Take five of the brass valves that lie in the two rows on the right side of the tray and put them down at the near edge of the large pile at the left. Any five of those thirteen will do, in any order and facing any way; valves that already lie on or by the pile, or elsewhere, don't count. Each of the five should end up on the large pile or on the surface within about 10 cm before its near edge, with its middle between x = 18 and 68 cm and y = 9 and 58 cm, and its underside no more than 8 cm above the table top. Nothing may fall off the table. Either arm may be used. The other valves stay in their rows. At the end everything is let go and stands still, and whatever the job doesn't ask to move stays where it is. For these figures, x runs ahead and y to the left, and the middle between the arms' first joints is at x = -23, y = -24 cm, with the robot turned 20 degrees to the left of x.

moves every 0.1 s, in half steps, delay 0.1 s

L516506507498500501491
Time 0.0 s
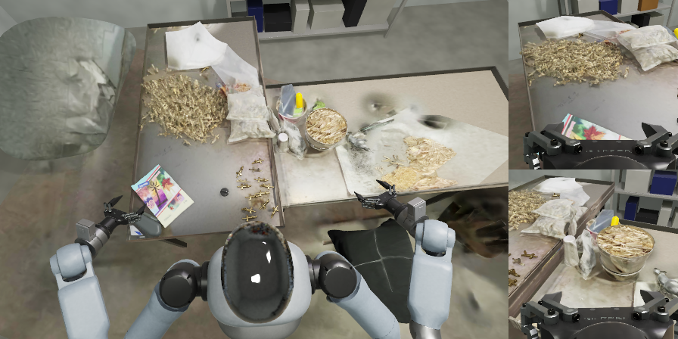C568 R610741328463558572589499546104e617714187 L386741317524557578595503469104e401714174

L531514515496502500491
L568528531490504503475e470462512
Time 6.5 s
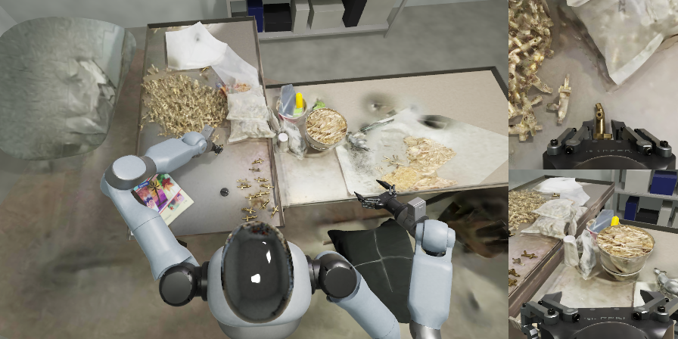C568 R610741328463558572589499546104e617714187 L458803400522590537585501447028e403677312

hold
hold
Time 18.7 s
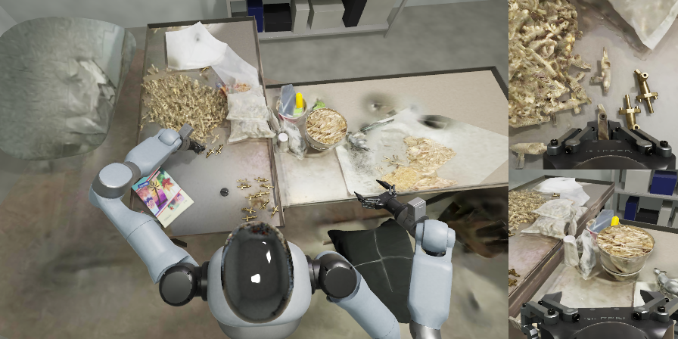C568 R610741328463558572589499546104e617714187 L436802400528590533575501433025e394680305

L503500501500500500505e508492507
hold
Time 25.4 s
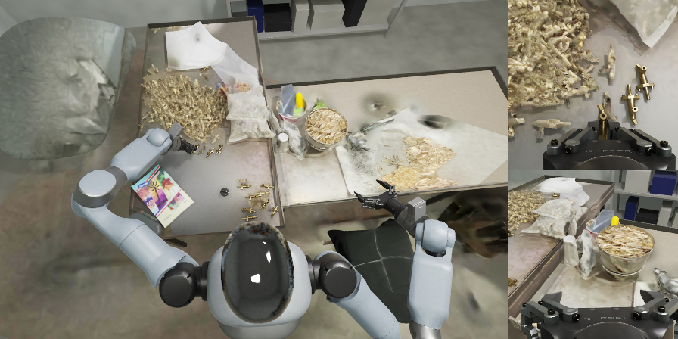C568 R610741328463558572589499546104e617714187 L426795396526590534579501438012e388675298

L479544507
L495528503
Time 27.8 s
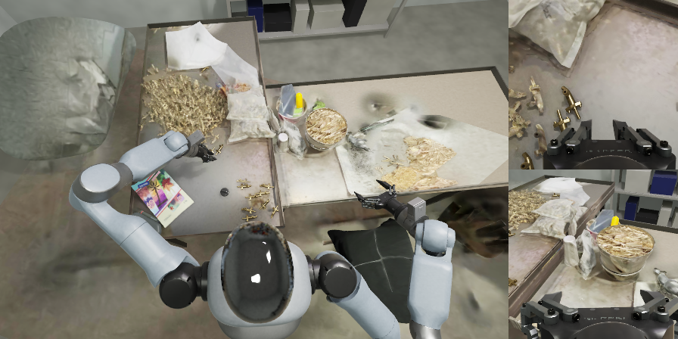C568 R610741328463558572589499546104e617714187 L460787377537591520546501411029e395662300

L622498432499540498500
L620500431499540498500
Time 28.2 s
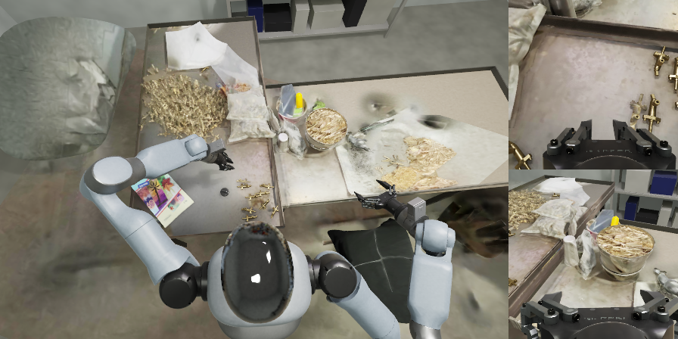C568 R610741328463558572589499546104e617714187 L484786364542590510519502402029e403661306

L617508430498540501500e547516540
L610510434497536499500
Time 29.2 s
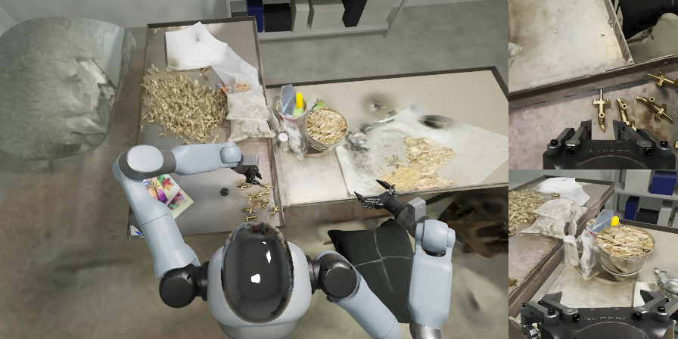C568 R610741328463558572589499546104e617714187 L511790347542590495486501401029e419664317

hold
L508516498
L516532496
L522546495
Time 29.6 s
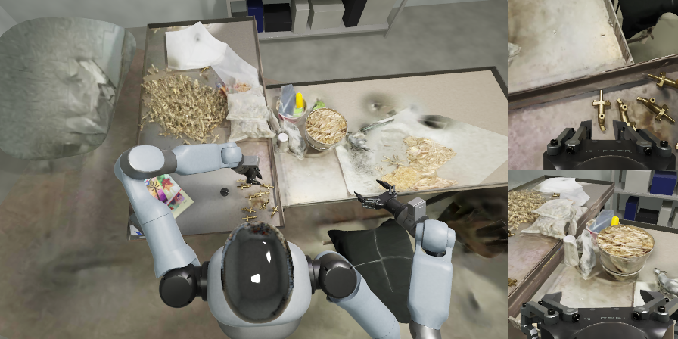C568 R610741328463558572589499546104e617714187 L512792347542590494485501401029e420665318

L524552498
L520542498e506546515
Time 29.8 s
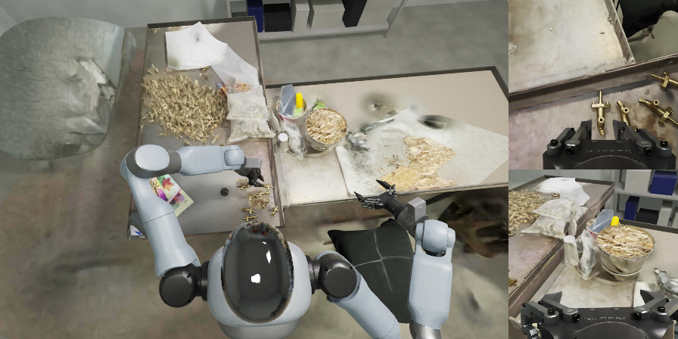C568 R610741328463558572589499546104e617714187 L515798346542590494485500401029e422670320

L513530499e498540508
L510518501
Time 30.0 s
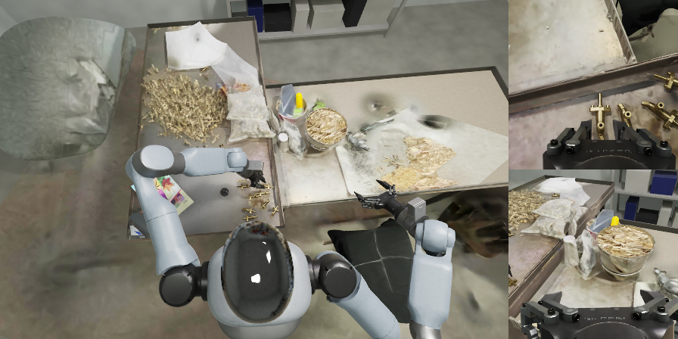C568 R610741328463558572589499546104e617714187 L517801346542590494485500401029e423673322

L505514504
L502506503500500500471
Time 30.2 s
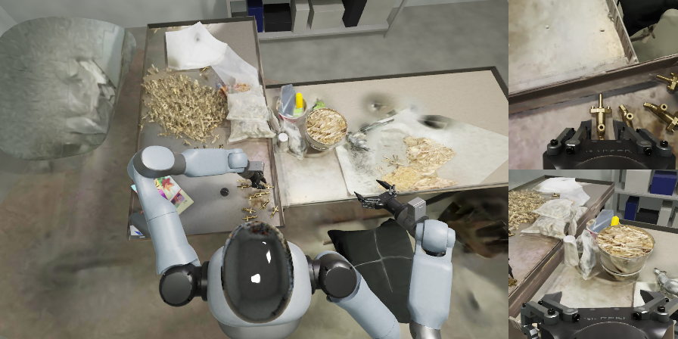C568 R610741328463558572589499546104e617714187 L517803346542590494485500401029e423675322

L501502502502500499471
L500500500502500499481
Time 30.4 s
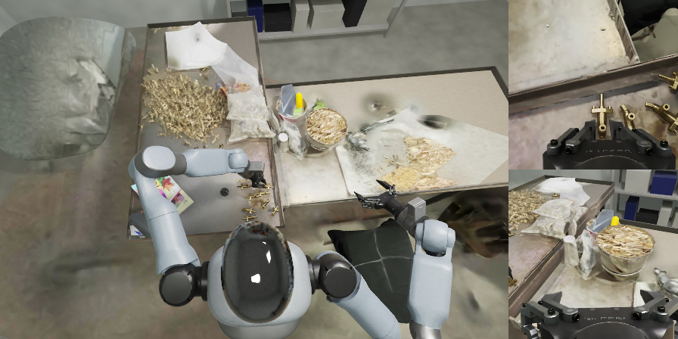C568 R610741328463558572589499546104e617714187 L517803346542590494485501401012e423675322

L502500499500500500488
L500500500500498500488
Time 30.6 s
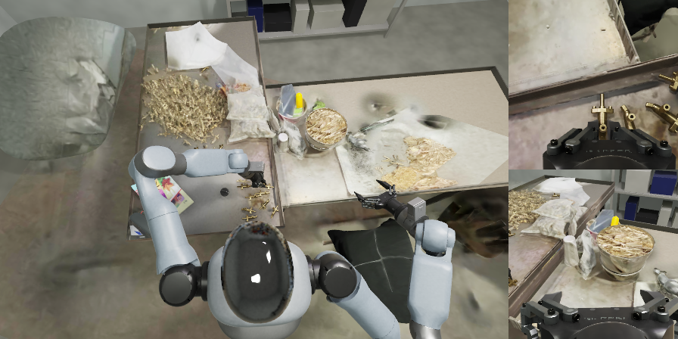C568 R610741328463558572589499546104e617714187 L518803346542590495485501401012e423675322

L500500500500498500488
hold
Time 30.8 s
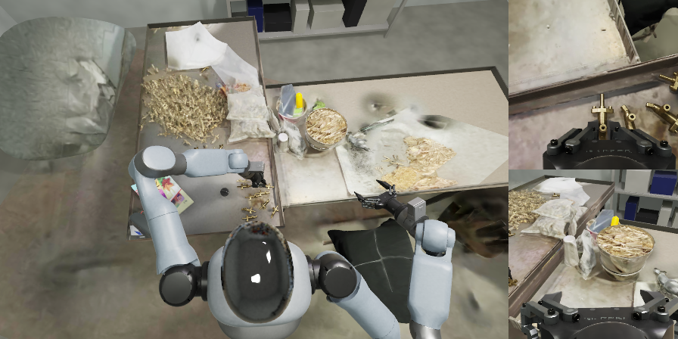C568 R610741328463558572589499546104e617714187 L518803346543590495485501401012e423675322

hold
hold
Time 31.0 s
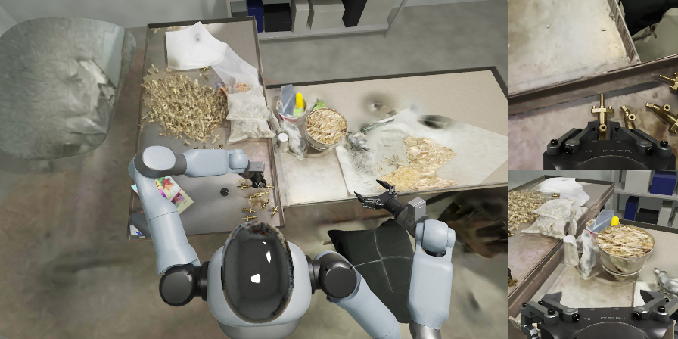C568 R610741328463558572589499546104e617714187 L518803346543590495486501401012e423675322

hold
L498480501
L497460502
L470438517500492500490
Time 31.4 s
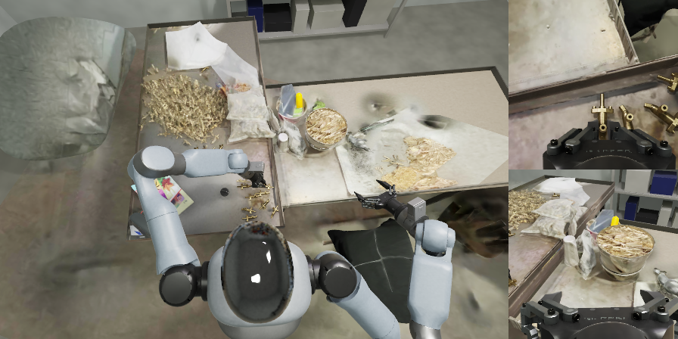C568 R610741328463558572589499546104e617714187 L517800346542590495486501401012e421673321

L441430526500486500490
L404446542500476500490e416470448
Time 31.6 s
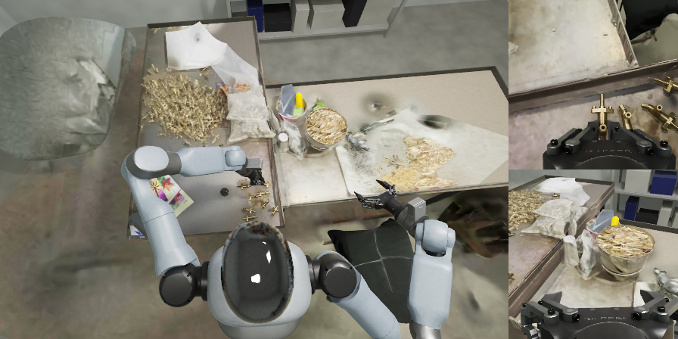C568 R610741328463558572589499546104e617714187 L512793349543590497491501400012e416669317

L380466548500470500490e411484442
L369482553500466500490
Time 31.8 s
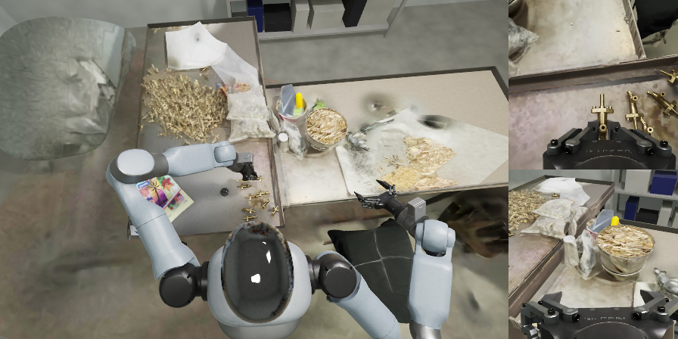C568 R610741328463558572589499546104e617714187 L500789354543590501502501400012e407667312

L372486553501466502490
L369490553500466500490
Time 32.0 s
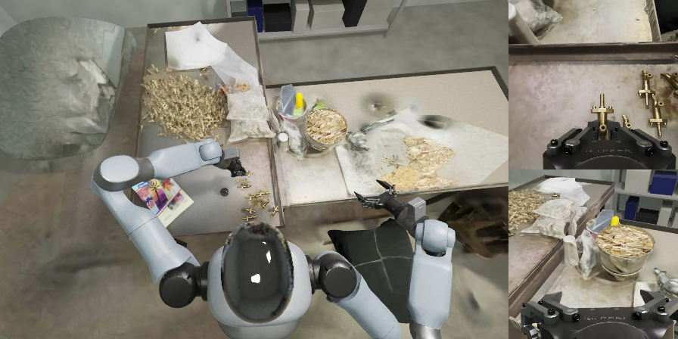C568 R610741328463558572589499546104e617714187 L490788358543590506511501401012e401667307

L366494556500466500490
L367498558500466500490
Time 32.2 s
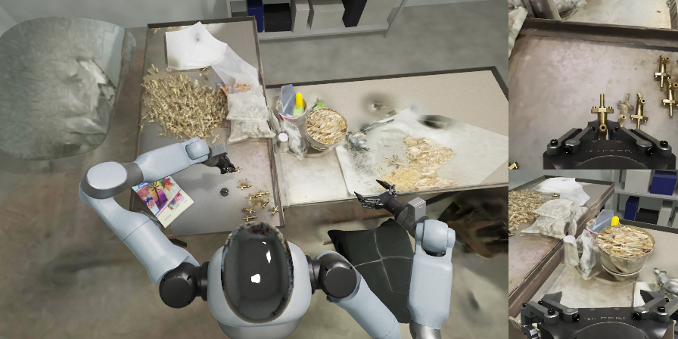C568 R610741328463558572589499546104e617714187 L473787365542590512526501403012e393667300

L369498557501466502490
L364500560501466502490
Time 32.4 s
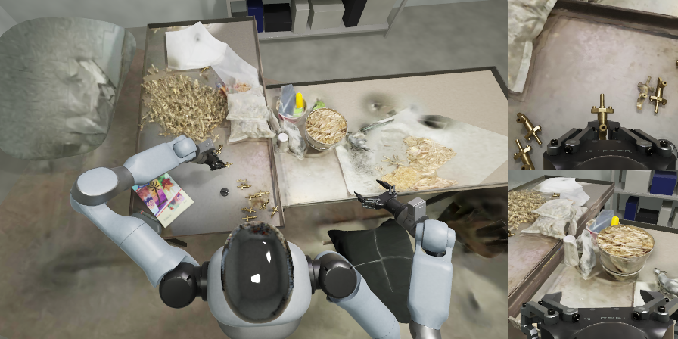C568 R610741328463558572589499546104e617714187 L461787371540590517538501407012e389668296

L366502559500466500490
L364506560500466500490
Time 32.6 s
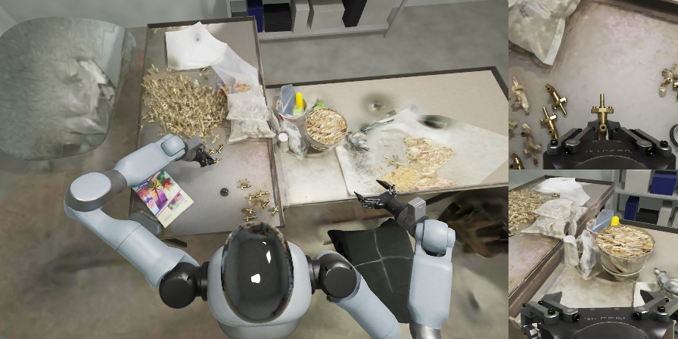C568 R610741328463558572589499546104e617714187 L447787377538590521548501412012e386669293

L365508557501466502490
L364518555501466502490
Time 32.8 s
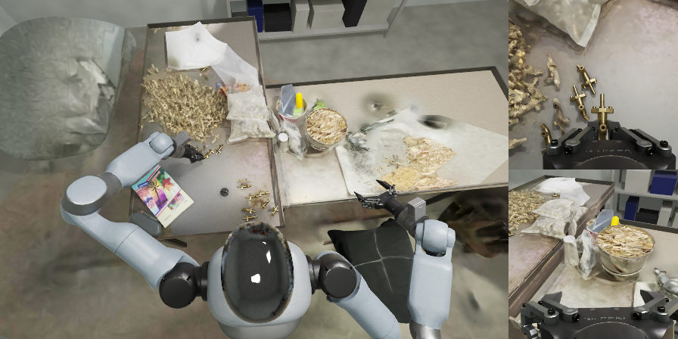C568 R610741328463558572589499546104e617714187 L438787381536590525556501417012e384670291

L364524555500466500490
L387540545498472501490
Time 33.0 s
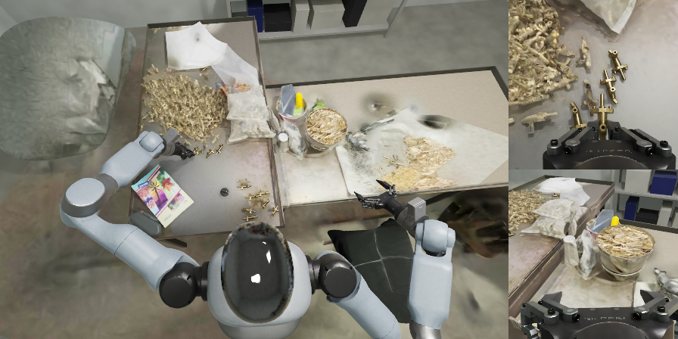C568 R610741328463558572589499546104e617714187 L421790388532590530568500426012e383673290

L410550536501478502490
L453550519501490502490
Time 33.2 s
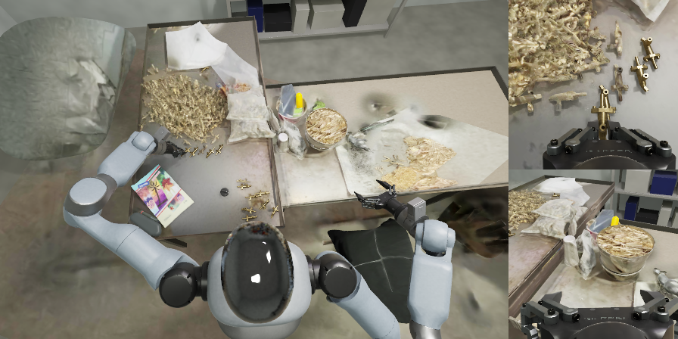C568 R610741328463558572589499546104e617714187 L412795391529590532573500432012e383676292

L481542511
L498528508
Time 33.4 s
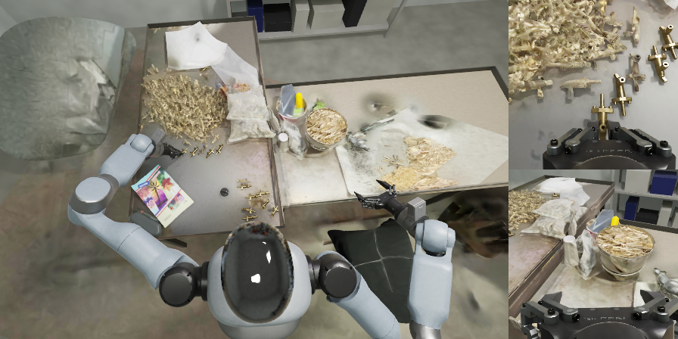C568 R610741328463558572589499546104e617714187 L409800392528590532574501433012e383679293

L499518507
L500508504500498500518
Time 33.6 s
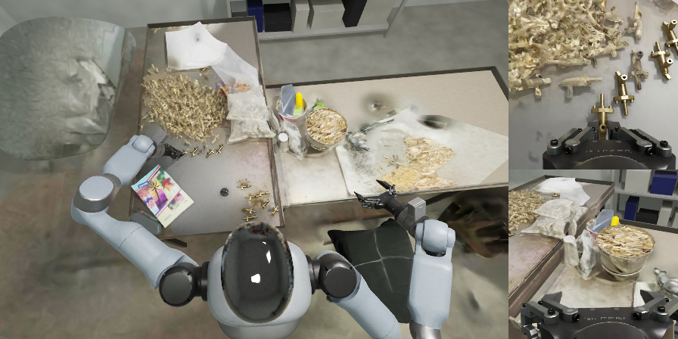C568 R610741328463558572589499546104e617714187 L409802392528590532574501433012e384680294

L503502505500500500518
L502500503500500500515
